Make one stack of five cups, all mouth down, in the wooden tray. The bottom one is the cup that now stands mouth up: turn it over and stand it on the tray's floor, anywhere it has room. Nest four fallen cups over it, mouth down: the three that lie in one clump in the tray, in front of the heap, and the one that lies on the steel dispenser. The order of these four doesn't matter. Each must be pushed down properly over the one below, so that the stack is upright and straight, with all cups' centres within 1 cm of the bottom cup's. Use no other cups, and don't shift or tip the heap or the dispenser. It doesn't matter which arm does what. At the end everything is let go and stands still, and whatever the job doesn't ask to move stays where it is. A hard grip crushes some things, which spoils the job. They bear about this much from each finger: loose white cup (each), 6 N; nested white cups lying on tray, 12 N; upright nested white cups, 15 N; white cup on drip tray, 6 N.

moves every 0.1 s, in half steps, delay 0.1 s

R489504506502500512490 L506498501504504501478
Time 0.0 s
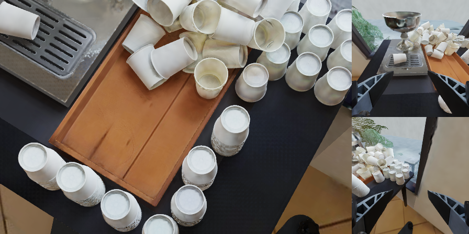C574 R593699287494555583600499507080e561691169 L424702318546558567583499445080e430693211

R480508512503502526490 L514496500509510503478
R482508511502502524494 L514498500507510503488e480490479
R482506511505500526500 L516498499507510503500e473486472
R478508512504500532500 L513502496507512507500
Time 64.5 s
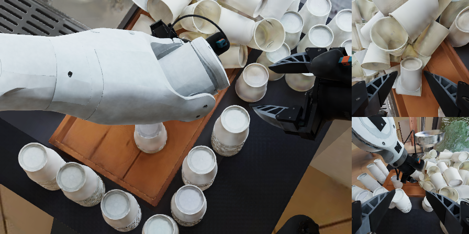C574 R535695313423557527543515589070e616646225 L502725339498588548550542425061e442626290

L500510502
L501512504e513494502
L500512502e514492501
L499506506
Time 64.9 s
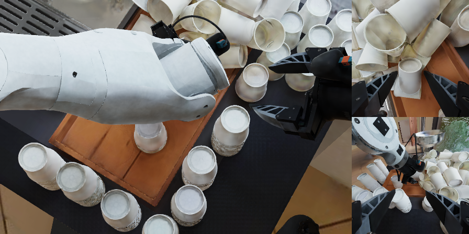C574 R535695313423557527543515589070e616646225 L502727339498588547550542424061e443626290

L499506506
L501508504
L500510502
L500508500
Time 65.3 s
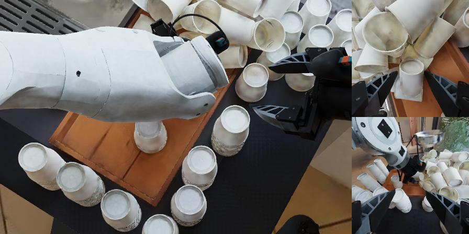C574 R535695313423557527543515589070e616646225 L502728341498588548550542425061e444626291

L500504500
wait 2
L500502498500500500495
L500502500500500500495
L500500500500500500495
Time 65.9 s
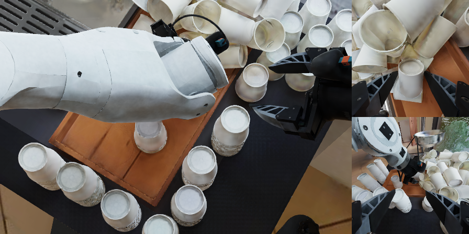C574 R535695313423557527543515589070e616646225 L502729341498588548550542424059e444626291

L500500500500500500495
L500500500500500500495
L500500500500500500495
L500500500500500500495
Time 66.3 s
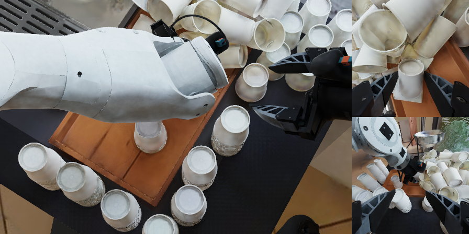C574 R535695313423557527543515589070e616646225 L502729341498588548550542424052e444626291

L500500500500500500495
L500500500500500500495
L500500500500500500495
L500500500500500500495
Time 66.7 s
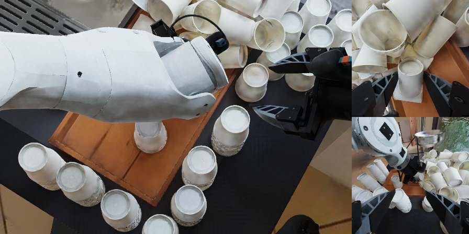C574 R535695313423557527543515589070e616646225 L502729341498588548550542424049e444626291

L503490495500502498508
L506478491499504494500
L503470491499504492500
L496474499
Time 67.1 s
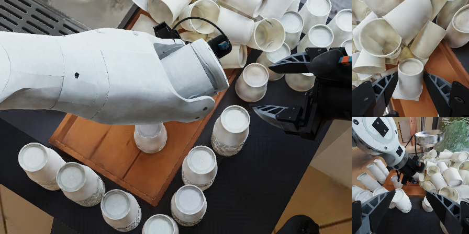C574 R535695313423557527543515589070e616646225 L504727339501588547549540423049e443624290

L497476494496508487500
L498476488494514477500
L489480496497508482500
L490484490495510481500
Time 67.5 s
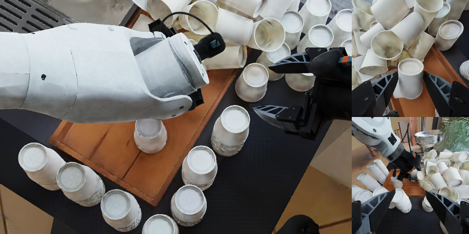C574 R535695313423557527543515589070e616646225 L505723337514589544547533418049e435621288

L493480483493518473500
L484484493495508485500
L484486493495508485500
L491480485495518474500
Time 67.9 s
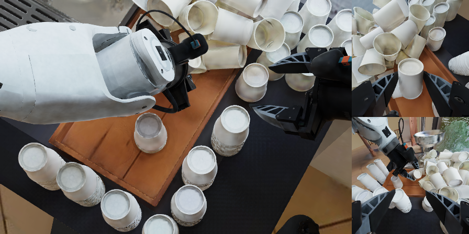C574 R535695313423557527543515589070e616646225 L505720333531587537542523412049e425619285

L479480485495518470500
L483480485493518471500
L483480485495518472500
L481480487497518472500e447520465
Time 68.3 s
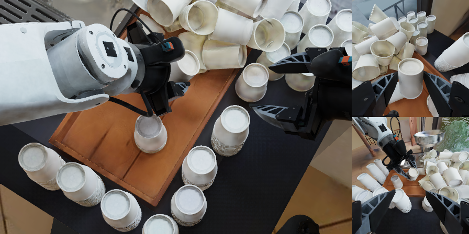C574 R535695313423557527543515589070e616646225 L504716328554580527530511405049e414619279

L481484485495520472500e454522468
L481486483495520472500
L482492493497510484500
L481494493498510488500
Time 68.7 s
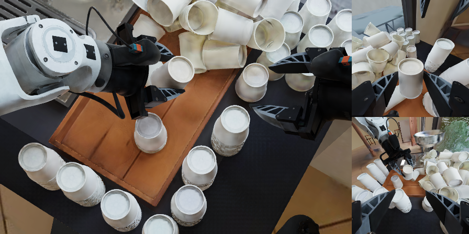C574 R535695313423557527543515589070e616646225 L502712324571569515516504401049e407622274

L487486484498518480500
L482492491497512484500
L480496489498512488500
L483488485499518484500
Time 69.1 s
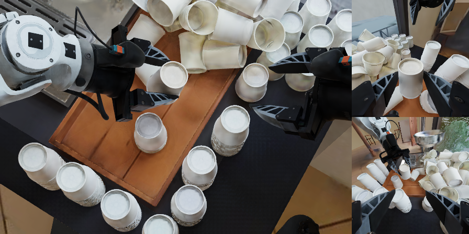C574 R535695313423557527543515589070e616646225 L501710321580560504505501400049e405624272

L482492489498514486500
L482494489498514488500
L483490483500516486500
L483492485500516486500e495522495
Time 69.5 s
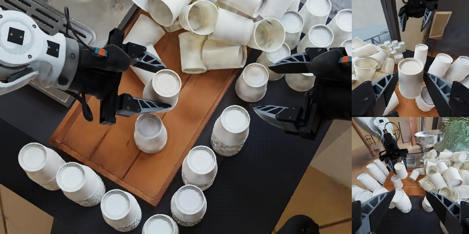C574 R535695313423557527543515589070e616646225 L499708316585551492491500400049e405626272

L489496494499508492500e495518495
L487500496499504494500
L486500488499508492500
L483502487499510492500
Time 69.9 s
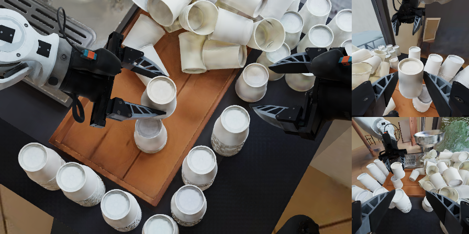C574 R535695313423557527543515589070e616646225 L498707313588546484482500402049e405629272

L488500488499510494500
L494500489499508494500
L497498492499506494500
L497502492
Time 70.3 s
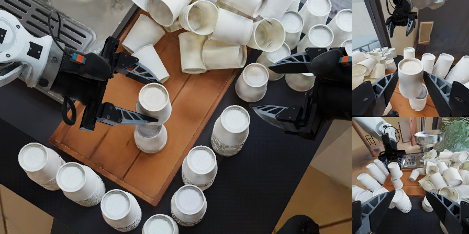C574 R535695313423557527543515589070e616646225 L495707310588541477475500403049e405630272

L497504494
L497504492
L494504491
L493504493500500498500
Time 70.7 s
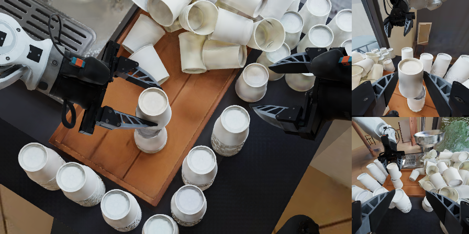C574 R535695313423557527543515589070e616646225 L495708309588540476473500404049e405631272

L489504496
L489506496
L491504495
L491504494
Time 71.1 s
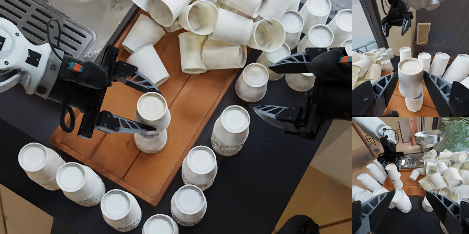C574 R535695313423557527543515589070e616646225 L495708307588540475473500404049e405631272

L491504494500500500500
L489504494
L491504495
L491504494
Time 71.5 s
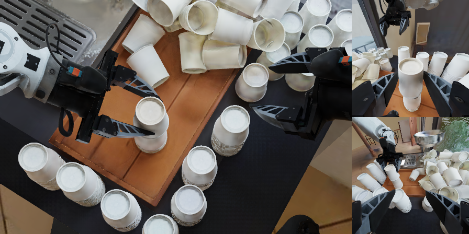C574 R535695313423557527543515589070e616646225 L494709305588540474472500404049e404631271

L491502497
L492502501
L494500503
L494500503
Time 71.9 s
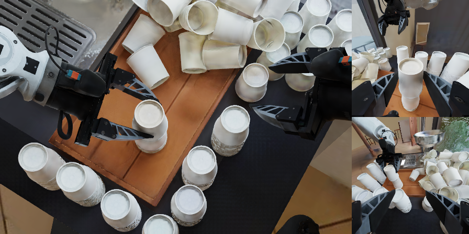C574 R535695313423557527543515589070e616646225 L494709305588540474472500404049e404631271

L494500503
L494500503
L494500503
hold
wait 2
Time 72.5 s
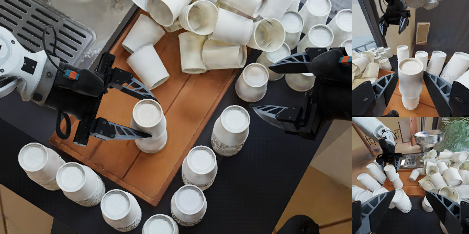C574 R535695313423557527543515589070e616646225 L493709305588540475473500404049e404632270

hold
L500512500498502498500
L500524500
L506520497
L508518497
L508522497
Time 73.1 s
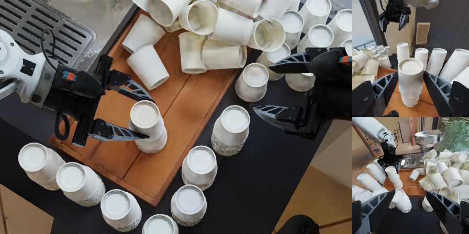C574 R535695313423557527543515589070e616646225 L492713305589539475473500404049e405633271

L508526497
L506524497
L508516497
L508514497
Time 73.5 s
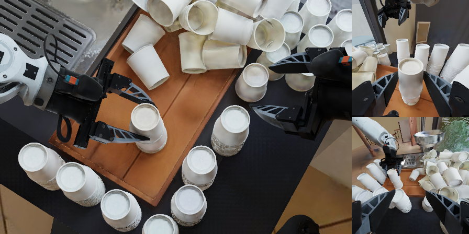C574 R535695313423557527543515589070e616646225 L492717305589539475473500404049e406636273

L508514497
L508516497
L508516497
L508514497
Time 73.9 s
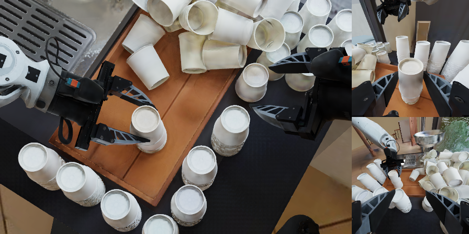C574 R535695313423557527543515589070e616646225 L492720305589539475473500404049e408637273

L508512497
L508512497
L508510497e504514499
L508508499e502512500
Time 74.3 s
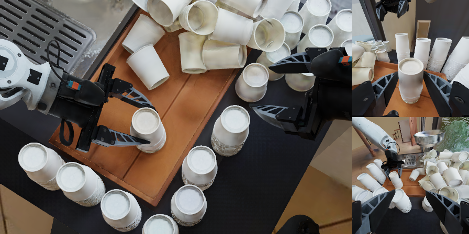C574 R535695313423557527543515589070e616646225 L492722305588539475472500404049e409639274

L506508499
L504510499
L508508497
L509508496
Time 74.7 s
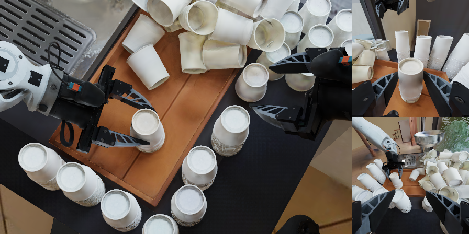C574 R535695313423557527543515589070e616646225 L492724305588539475473499404049e409640274

L509508496
L510508498
L510508498
L508508499
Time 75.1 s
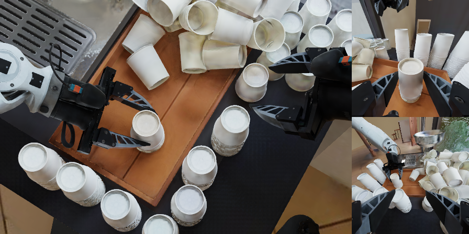C574 R535695313423557527543515589070e616646225 L492726305588539475473500404049e410641274

L508506497
L508504497
L508502497
L508502497
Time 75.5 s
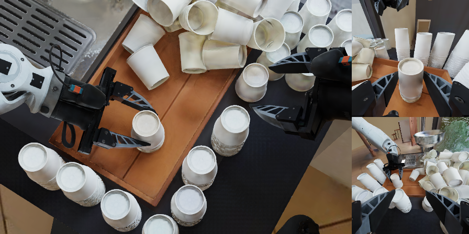C574 R535695313423557527543515589070e616646225 L492727305589539475473500404049e410642274

L508502497
L508502497
L506502497
L504502497
hold
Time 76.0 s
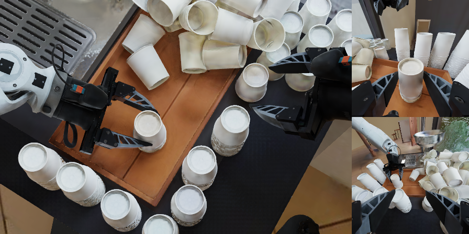C574 R535695313423557527543515589070e616646225 L493727305589539474472500404049e411642275

hold
hold
L500502498500500500514
L500502498500500500513
L500498500500500500507
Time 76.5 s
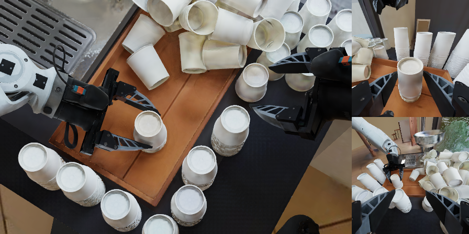C574 R535695313423557527543515589070e616646225 L493727305588539474472499404058e411642275

L503496504
L502496502
L500496502
L492488503503502506500
L487480506508504513500
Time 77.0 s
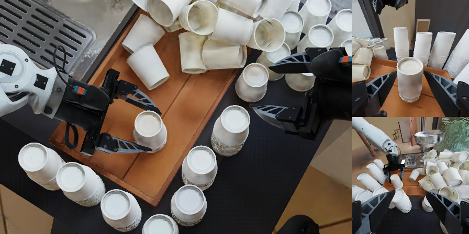C574 R535695313423557527543515589070e616646225 L493727304588540473471499404061e410641275

L482474511510504512500
L479474510511506518500
L477476508517508525500
L485478509513506516500
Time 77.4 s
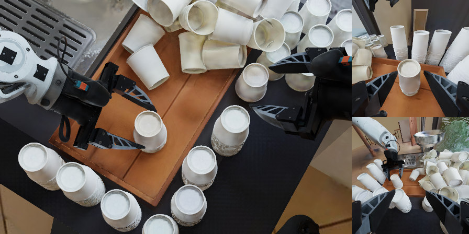C574 R535695313423557527543515589070e616646225 L490724305580553472466502406061e408635274

L487478508513508516500
L479482506517510525500
L484470511521512527500
L484472511521512529500e486474488
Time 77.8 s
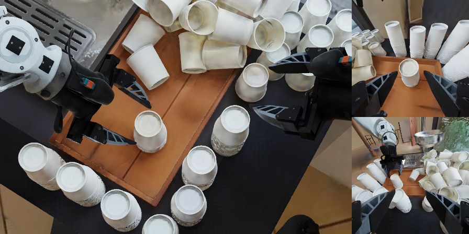C574 R535695313423557527543515589070e616646225 L487720306568568473458507410061e406628273

L488472514521512527500e492478491
L495470517521512525500
L499474518521514527500
L507476517521514529500
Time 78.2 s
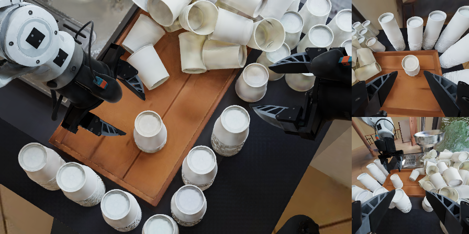C574 R535695313423557527543515589070e616646225 L484715310550584480448510415061e405622272

L511480516521514529500
L513482518523516526500
L515486518523516526500e530484521
L515490518523514526500e534486522
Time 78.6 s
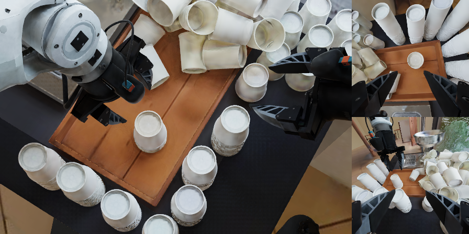C574 R535695313423557527543515589070e616646225 L486712314529595491438511422061e411616276

L520498519523512524500
L514504520523514526500
L512508522523514526500
L510512523525512526500
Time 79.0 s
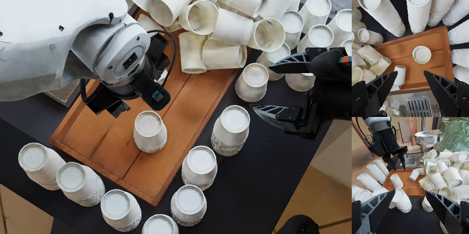C574 R535695313423557527543515589070e616646225 L488712319510599506429511430061e420612281

L510516521525510526500
L507520517523510526500
L506514509513508516500e533510514
L504516509513506516500e531514513
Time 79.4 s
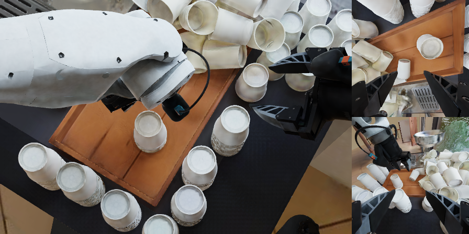C574 R535695313423557527543515589070e616646225 L490715323493597523423509437061e432610286

L503518516517504517500
L506518509515508516500
L502518510513506514500
L502518512512504512500
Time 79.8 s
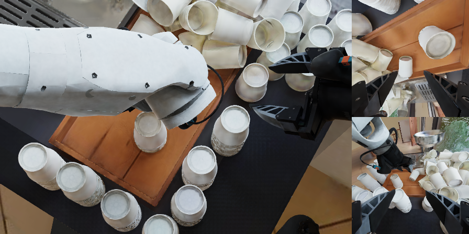C574 R535695313423557527543515589070e616646225 L490717326484593534419507441061e439612288

L504518509510504512500
L502516510508502511500
L501512508508502509500
L499512506503502506500
